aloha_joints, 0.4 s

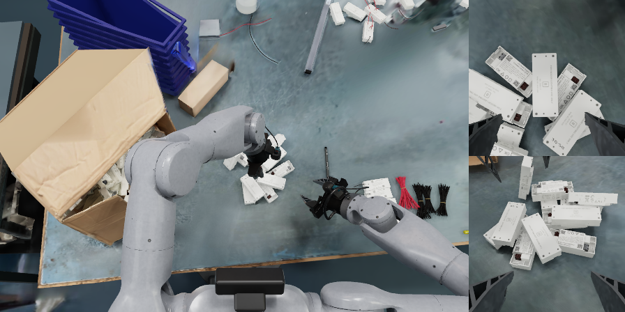R joints -77 6 38 -123 65 7 8, 345 -213 164, 51 52 -68, 72 -70 0, 62. L joints -23 -96 58 -73 -85 7 -42, 422 -73 159, -9 -30 -95, -96 29 0, 65. Camera 50 34 1220, 36 -1 -93, 0 -100 1
[-0.395, -1.668, 1.020, -1.276, -1.487, 0.120, -0.740, 0.82, -1.339, 0.099, 0.656, -2.153, 1.133, 0.123, 0.140, 0.79]

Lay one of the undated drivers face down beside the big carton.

[-0.291, -1.716, 1.032, -1.221, -1.489, 0.127, -0.679, 0.71, -1.339, 0.099, 0.656, -2.153, 1.133, 0.123, 0.140, 0.79]
